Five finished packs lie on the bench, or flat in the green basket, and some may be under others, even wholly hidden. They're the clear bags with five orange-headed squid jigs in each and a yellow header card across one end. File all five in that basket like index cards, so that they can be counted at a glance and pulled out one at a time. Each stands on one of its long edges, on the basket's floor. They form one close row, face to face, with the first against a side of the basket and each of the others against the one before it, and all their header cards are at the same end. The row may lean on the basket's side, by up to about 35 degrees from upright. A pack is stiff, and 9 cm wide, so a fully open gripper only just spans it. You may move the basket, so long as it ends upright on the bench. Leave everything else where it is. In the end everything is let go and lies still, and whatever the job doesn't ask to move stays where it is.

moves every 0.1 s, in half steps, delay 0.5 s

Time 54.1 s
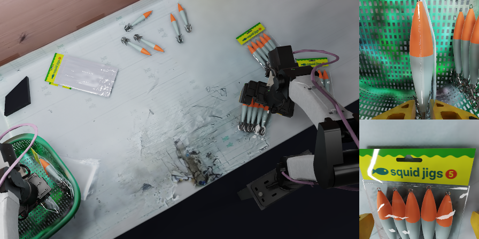C575 R560762331483599502595516475093 L410746264494600496574507567013

L524492522495502504490
L519492515
L513492509
L508494506504502493490
L505496503508502489490
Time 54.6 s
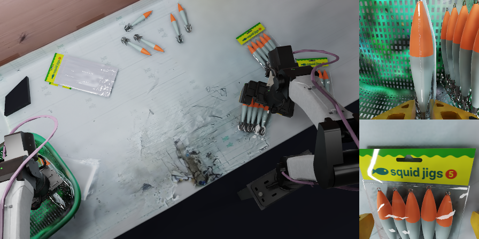C575 R560762331483599502595516475093 L415747268487599491574516565013

L504496502509502487490
L504500500513504484490
L504502500513504484490
L506504501509504487490
L509504505506504489490
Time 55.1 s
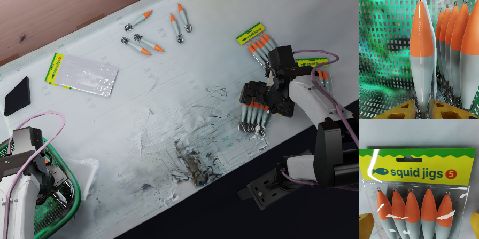C575 R560762331483599502595516475093 L416747269486599490574517566013

L511504506504504493490
L512504504504504493490
L512504504502504492490
L512504504502504492490
L512504504501504494490
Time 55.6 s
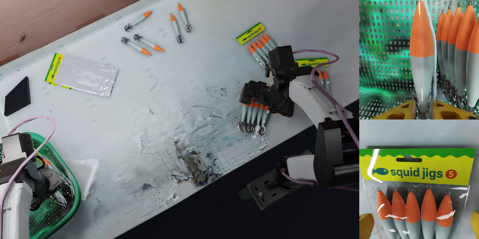C575 R560762331483599502595516475093 L415747268492600495574509566013

L512504504501504494490
L512504504501504494490
L512502504501504494490
L512504504501504494490
L512502504501502494490
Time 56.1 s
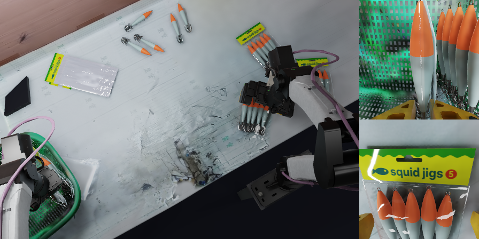C575 R560762331483599502595516475093 L415747268492600496574509566013

L510502503
L510502503
L510502503
L510502503
L508502502
L506502501
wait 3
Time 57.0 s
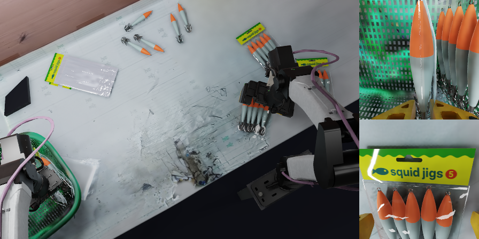C575 R560762331483599502595516475093 L415747268493600496575508566013

hold
hold
R493500501498500499500 L495500493499500502517
R487500502 L490500490499500502517
R482500504 L488496489498500504515
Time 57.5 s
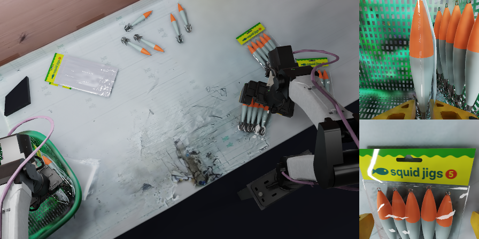C575 R560762331483599502595516475093 L416747269495600498575505566013

R481502506 L472482492499496511500
R486506504497504494500 L473470490498496512500
R494510503496504486500 L474456486500494513500
R498512504496506482500 L474432486500494513500
R501512503495506479500 L470412488500494516500
R504512502495506479500 L486396501505496512500
R505510503497506480500 L502398505507498508500
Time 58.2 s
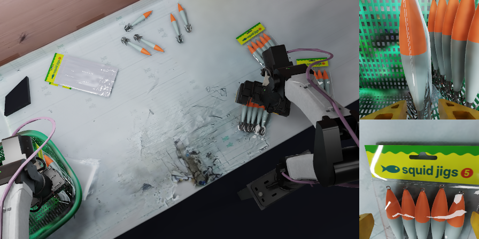C575 R557763331484599501596516477093 L418748268500600497577502564029

R506506501497506485500 L502418496505498507500
R507502499499504490500 L509430496506500506500
R507500499499504493500 L509438496506500506500
R505500498498504495500 L508438502508500506500
R505500498 L503440504510500507500
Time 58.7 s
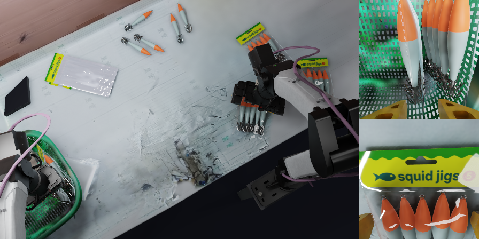C575 R556765332496600498597504477093 L420739270504600498578498562029

R505500498 L496448503509498509500
R505500496 L491454500509496509500
R505500496 L488456501508496511500
L486458501508496511500
L486458501508498511500
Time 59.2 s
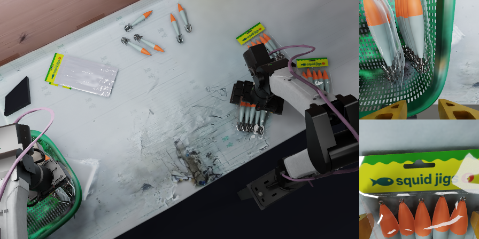C575 R556765332499600497597500475093 L427733272511599499581491558029

L487460502508498511500
L484464500507496513500
L480468499506496514500
L474472497505494516500
L471472496504494518500
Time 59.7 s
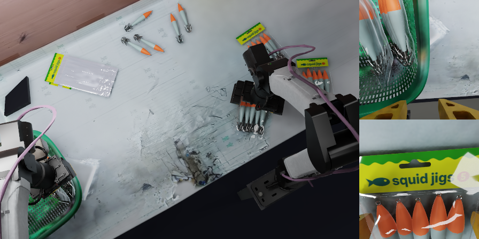C575 R556765332500600497597499474093 L431729273517599502582485556029

L470472497504494518500
L470472497504494518500
L471478496504494518500
L474486493503494515500
L480490491502494513500
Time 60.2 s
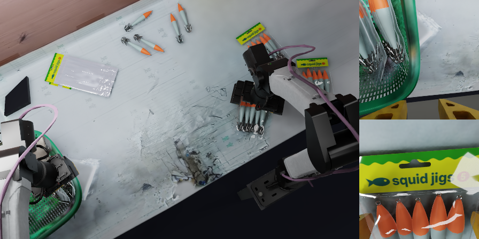C575 R556765332500600497597499474093 L432728274519598502582483554029

L487494495500496509500
L490498497500496504500
L496502500
hold
hold
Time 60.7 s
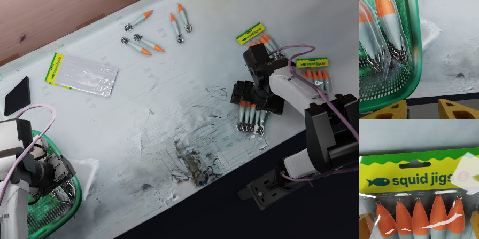C575 R556765332500600497597499474093 L430725274514599505583486555029

hold
R500500500500500500480 L526490512505504491529
R499500502500500500480 L552478521511506483529
R499500502500500500484 L576466532515510476516
R499500502502500501484 L572470527512510477500
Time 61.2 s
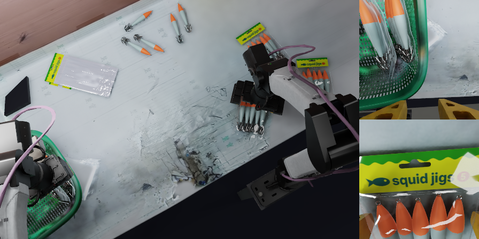C575 R556765332500600497597499474093 L429724273512599504582488556029

R499500502502500501485 L578466528514510474500
L582468526513508471500
L595464531515510467500
L579470527512510473500
R500488500 L580468529515510472500
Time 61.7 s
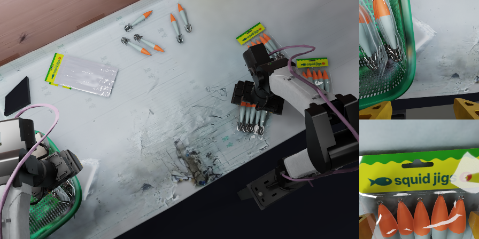C575 R556765332500600496597499474089 L434722276516598508582482554058

R500476500 L584468534516508470500
R480454496501494507490 L588470536518510471500
R458434493501490514490 L585470537518510471500
R446428491501488519490 L571472533516508475500
R431432481498484524490 L566474533516508475500
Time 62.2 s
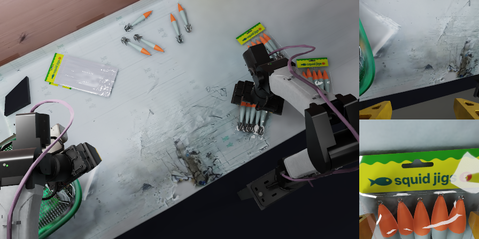C575 R556765332500600496597499474089 L447716279529595514582468548058

R423440470496482529490 L567476532515508476500
R426450469493482530490 L564478530514508478500
R420448471494482533490 L562480529512508477500
R414446474494482536490 L559482530512508477500
R415448477497482535490 L556484528511508479500
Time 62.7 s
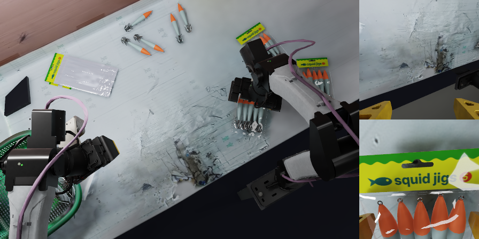C575 R552757332497600498598502479089 L459712284541589519579455542058

R413446476498480538490 L556490526512510482500
R411444475497480539490 L555496525510510481500
R415444477498480538490 L551502523509510482500
R409442476497480539490 L548506521507508483500
R406442477499478540490 L547510518506508485500
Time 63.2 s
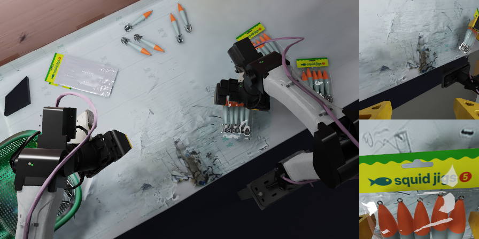C575 R537749327482598493598518492089 L467709287550583524575444537058

R410446477497480539490 L543510517506508485500
R408444478497480539490 L542510516506508485500
R402444479496480541490 L539508516506508485500
R406448481497480539490 L538506514505508487500
R402450479496478541490 L536506513505510487500
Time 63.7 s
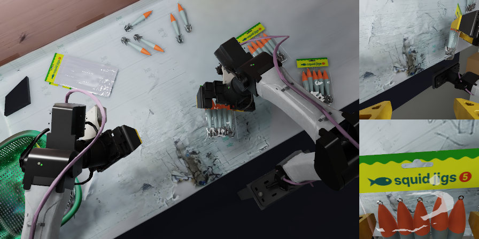C575 R524742323467594488594534504089 L473708290556578527572438532058

R400450478496478541490 L535508510504510488500
R404448480496478541490 L531510510501508489500
R401444481495478543490 L529510509501508489500
R399442482497478544490 L528512508500508491500
R404444480496478541490 L526514507500508491500
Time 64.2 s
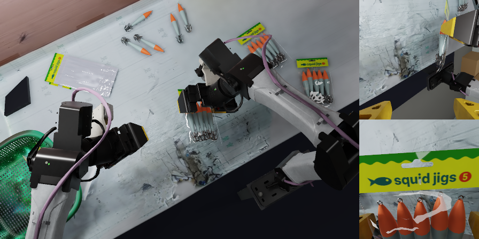C575 R511736319454587483587548514089 L477708292559576529570435530058

R426454485498482533490 L533520511499508493500
R452464492497490526490 L540524515499508493500
R471472496499494520490 L545534517499508493500
R477474497498494517490 L546542520498506495500
R478476495499494515490 L546546520498506495500
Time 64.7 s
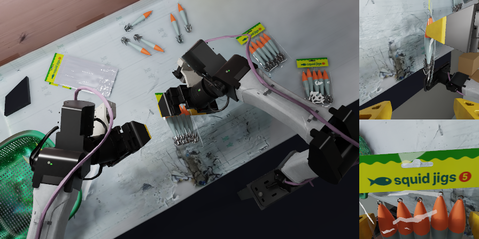C575 R497730316443578475575562522089 L478708293561574530568432528058

R480478496499494515490 L543544521500504496500
R481480497500496513490 L537538520
R485484499500496509490 L531536519
R491490500500498504490 L526534519
R496494500 L524536515
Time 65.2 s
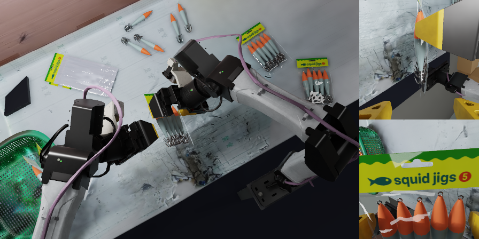C575 R492728314438574472570568524089 L483711294562573528568432527058

L525538513
R503506499 L526538512
R503506499 L524536511
R503504499 L519530510
R503504499 L518526509
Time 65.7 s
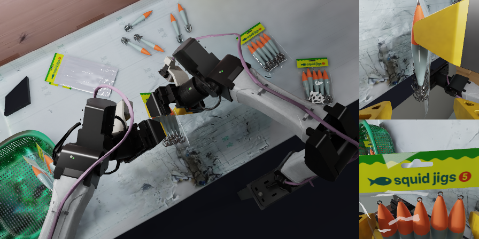C575 R489725314434570471565572526089 L487714296563572529567431527058

R503504499 L516522509
R503504499 L515522506
R503504499 L515524506
R503504499 L515524506
R503504499 L513520505
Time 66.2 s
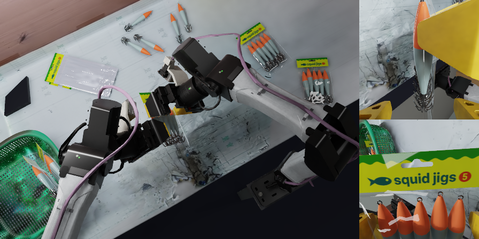C575 R489725314434570471565572526089 L488717296563572529567431527058

R503504499 L508512502
L504500502
L502496501
L503496499
hold
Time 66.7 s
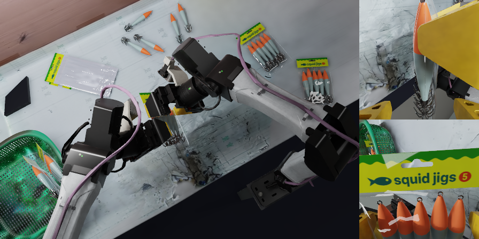C575 R489725314435570471565572526089 L490719297563572528567431527058

hold
hold
hold
hold
hold
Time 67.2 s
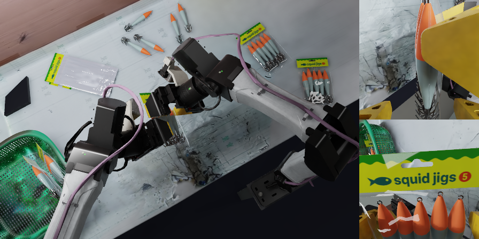C575 R489725314435570471565572526089 L490720297563572528567431527058

L501498498500502500460
L501498498500502500460
L500498500500502500461
L498498499498500499481
L496500500499500502487
L496500500499500502488
L496500500499500502488
hold
R502500501500500500514
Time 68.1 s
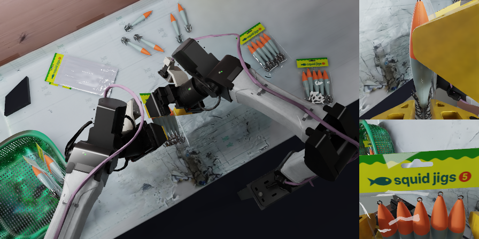C575 R489725314435570471565571526089 L491720297564571528567430525014

R501500503502500501505 L500502500
R521480511
R540458519 L500498504
R544450519 L501494507
R554454534507496499500 L471488496502492505490
R562466540510492494500 L442482485500488513490
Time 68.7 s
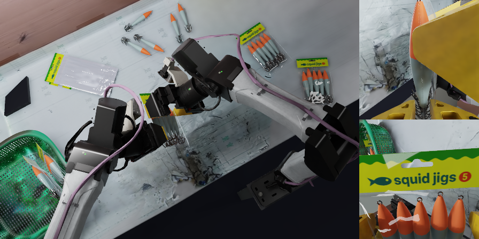C575 R489725314435570470565571525091 L491720297564572527567431526013

R568476546511488492500 L418476472497486519490
R553486533508488493500 L429470471499490518490
R553504533507488490500 L430464465501492519490
R558510536508486486500 L429466459500492521490
R565510548510486485500 L414470454498490524490
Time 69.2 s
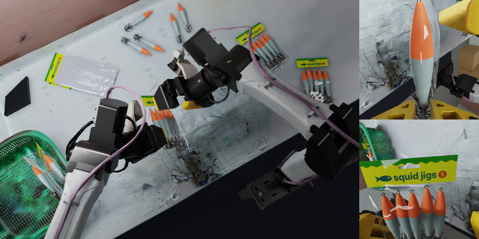C575 R497722320437572472568569524093 L489721296562574525569433528013

R552504542511488488500 L428472461499492520490
R554506538511488488500 L428472461499492522490
R557508542509486487500 L425476457498492521490
R563510552510486485500 L413476451496490525490
R554508543509490487500 L428476457498492521490
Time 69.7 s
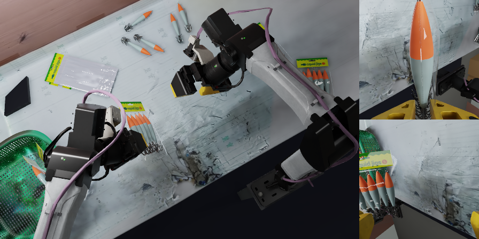C575 R507722328441576472571565528093 L476718291553581526573441534013

R556510539509488487500 L431476456499494522490
R558510540509488487500 L427478454497494523490
R563512552510486485500 L413478451496490525490
R554512543508490486500 L430480458498492521490
R555512541508488486500 L430480453497494523490
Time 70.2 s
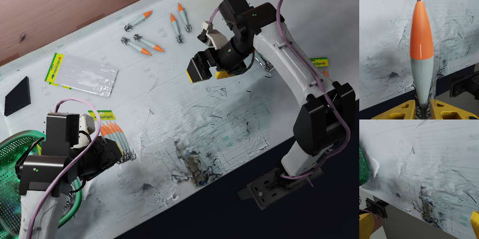C575 R519725340449582475575557534093 L460715285539588527578453542013

R558512540508488486500 L426482451496494525490
R564516550509488484500 L412480448495490527490
R555512541506490485500 L431482456497492523490
R556514539506490485500 L432482454497494523490
R556516539506488485500 L428482452496494525490
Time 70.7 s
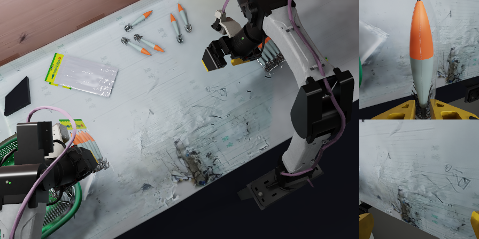C575 R528728348455587478577550539093 L448713280528592526580462546013

R563520548507488483500 L414482449495490527490
R553516540503490486500 L431484456497492523490
R556518539503490486500 L432486454497494526490
R558520540504490484500 L428488452499494527490
R564524546505488482500 L415488447500490530490
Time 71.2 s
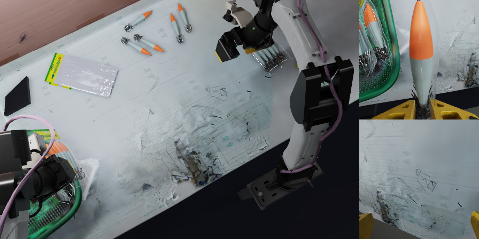C575 R538732358463591481579541545093 L435711274516596524582474551013

R555520537503490486500 L432492454499492527490
R550520534503490486500 L432504457494494524490
R546522532502490488500 L427510458489494524490
R550524538505490487500 L414514454487490525490
R543522530504492488500 L430512462488492523490
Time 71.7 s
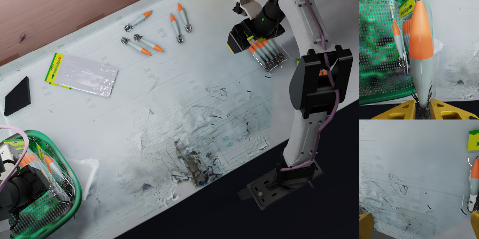C575 R548737368471594484580533549093 L420709268502597524581485557013

R539524525503494490500 L458534473481498510490
R530524525503494490500 L480556482476500498490
R530528530505494491500 L487576486472500489490
R533534531505494491500 L490584485469498486490
R532534529505494491500 L496586491474498488490
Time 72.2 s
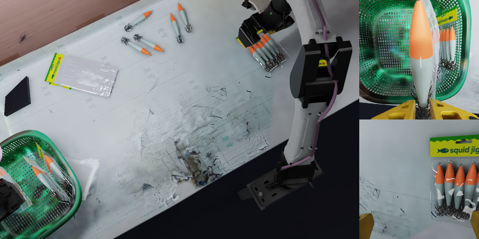C575 R557742375479597486581525553093 L406709261488597520578497562013

R530534528505494491500 L505590496480498491490
R527534526505494491500 L510594499483498493490
R521528520504496493500 L509576500486498497490
R515526515501496494500 L515574510493498501490
R511524508 L519576515
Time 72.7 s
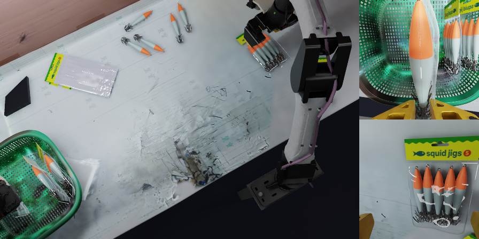C575 R563749380485598488581520556093 L403720259493600505579503562013

R508526502 L525586516496496503490
R506528501 L517572514498494504490
R505532498 L511558513498492504490
R506534497 L510534510500492504490
R506534494 L515522510498494504490
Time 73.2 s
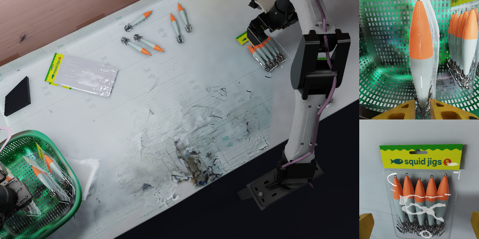C575 R566753384488599491580515558093 L405736260497600498580504560013

R506530494 L527514512494494508490
R506526494 L534512514487494511490
R506520494 L526508507488492509490
R506518492 L520506504487492511490
R506518492 L516506500484490512490
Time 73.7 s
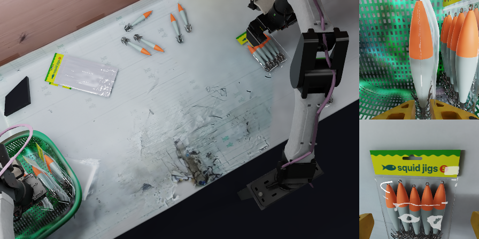C575 R566757385488599491580514558093 L408744264496600499580504560013

R505518491 L520506501484492512490
R505516491 L515506497488492509490
R506516489 L509508491490492506490
R506516489 L506508489492494502490
R506516489494500499500 L503510486497496496490
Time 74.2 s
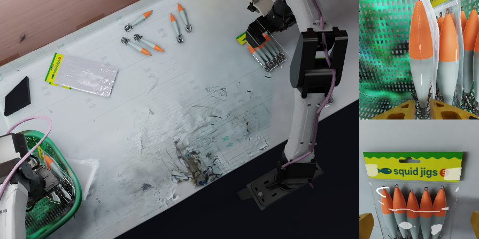C575 R566759385488599492580514558093 L413745269491600497580509559013

R506514492 L498512483501496489490
R505514491 L499512481504498488490
R506512489 L497514480505498487490
R506512489 L501512480507500488490
R505510491 L503508481505500491490
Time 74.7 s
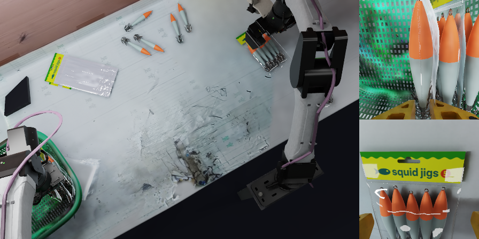C575 R566760384488599492580514558093 L415745270487599493578515560013

R506510492 L506504485504500493490
R506508492 L507500488
R506508494 L505500487
R504506493 L507500488
R502508492 L507500488
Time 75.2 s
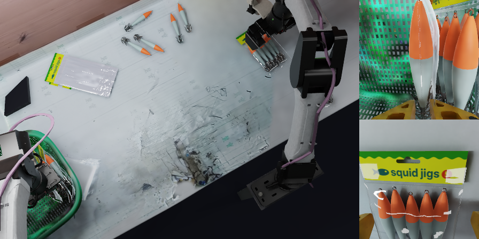C575 R566761384488599491580514558093 L414747269493600495578508562013

R501506494 L507500488
R501502494 L506500489
R501502494 L505500491
L504500493
L503500495
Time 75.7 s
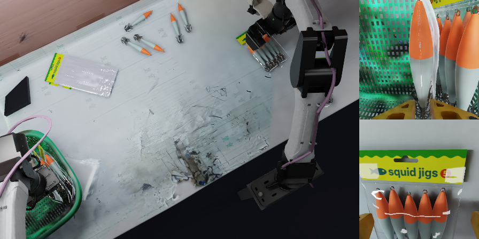C575 R566762384489599491580515558093 L413748269494600497579506561013

L503500495
L503500495
L503500495
hold
hold
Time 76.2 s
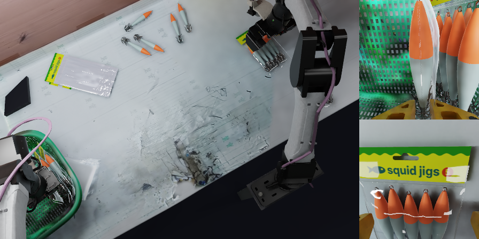C575 R567762383489599489580515558093 L414748268495600498579506562013

hold
hold
R494498499 L493498496499500502517
R488498496 L488498493499500502517
R482498495502498501500 L489496492501500503515
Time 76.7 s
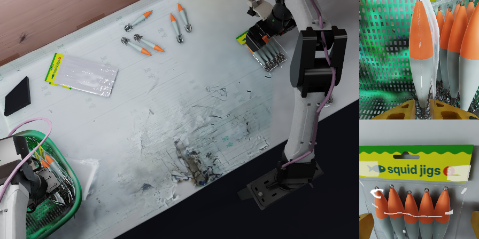C575 R567762383489599489580515558093 L414748267496600497579505561013

R480496496 L489492494
R476492498 L492480494
R471488503508498502500 L494468494
R470492502511500497500 L493450496
R471496503514500494500 L492430502
R474500502516500491500 L511424513504506497500
R476504503516500488500 L529430518505508491500
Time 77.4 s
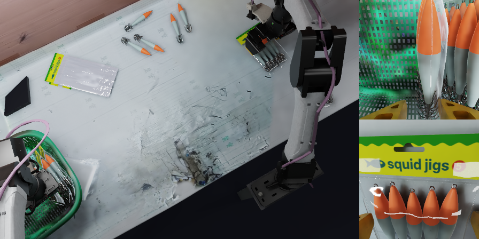C575 R567764381489598486580517557093 L414747266496600497578505562029

R475506505512500491500 L534454514501508489500
R478510504510500490500 L540468515502510488500
R478514504509502491500 L540474515503510486500
R478516502509502491500 L537476520505510487500
R478518504506500492500 L533478522505510487500
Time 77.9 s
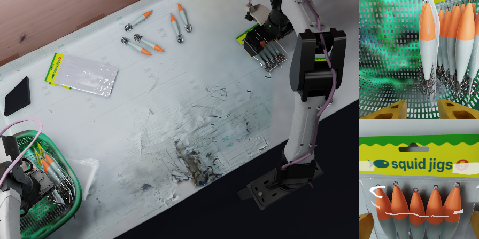C575 R566764380495600493580508559093 L414735267497600499579504562029

R478518502506500494500 L529482522506508489500
R478518502 L524486519503508490500
R477520501 L521490520502508492500
R477520501 L518492521504508493500
R477520501 L518494521504508493500
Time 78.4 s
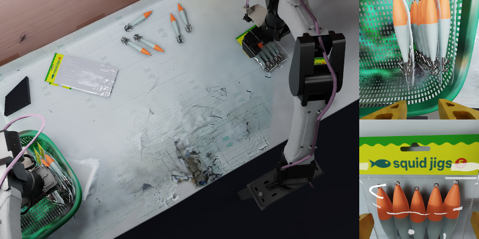C575 R565763380500600497581502559093 L421731268504600500581497558029

R477518501 L518496521502508492500
R477518501 L513498518503508495500
R477518501 L508500518502506496500
R477518501 L505504516499506497500
R477518501 L503504515
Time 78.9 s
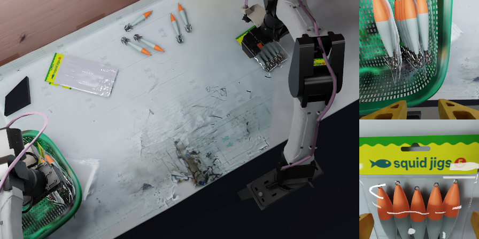C575 R565763380502600498581499559093 L425728269510600502582491556029

R477518501 L500504516
R477518501 L500504516
R477520501 L501504514
R477520501 L502504508
R477520501 L500500504
